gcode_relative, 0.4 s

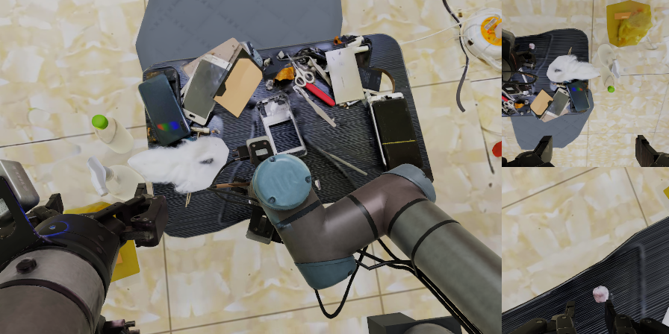R 375 75 44, 0 -1 -100, 39 92 -1, 35. L 375 296 425, 47 1 -88, 0 100 1, 88. Camera 329 161 915, 12 -8 -99, -11 -99 6

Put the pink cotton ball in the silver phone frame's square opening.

T1 G91 G1 X0.2 Y0.6 Z0.0 A0.0 B0.0 C0.4 S34.1
